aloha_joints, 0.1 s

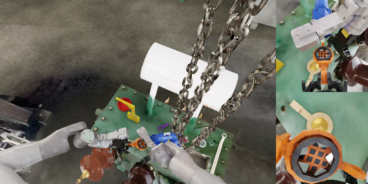R joints 79 11 -109 -81 106 48 -22, 408 51 16, 15 22 -96, 84 -54 0, 60. L joints -40 77 64 -117 -57 25 -19, 388 164 115, 40 -62 -67, -84 -54 -1, 14. Camera 149 0 1107, 47 22 -86, 43 -90 0
[-0.703, 1.352, 1.120, -2.046, -0.997, 0.436, -0.324, 0.20, 1.382, 0.186, -1.903, -1.406, 1.842, 0.840, -0.387, 0.86]

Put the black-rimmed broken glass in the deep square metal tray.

[-0.703, 1.352, 1.120, -2.046, -0.997, 0.436, -0.324, 0.00, 1.433, 0.245, -1.876, -1.498, 1.881, 0.859, -0.414, 0.88]
